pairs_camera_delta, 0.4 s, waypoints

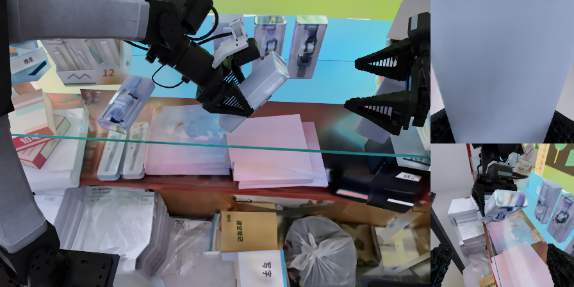R 219 -91 460, -88 -14 45, 38 -77 52, 93. L 57 -81 568, 79 49 38, -5 66 -75, 69. Camera 539, -5 -57 -82

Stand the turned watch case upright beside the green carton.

R: position x=-21 y=+6 z=+6 rotation rx=-2.4 ry=-2.6 rz=-1.9 grip=+1 | L: position x=+17 y=-2 z=-25 rotation rx=+5.8 ry=+14.3 rz=+1.0 grip=-20
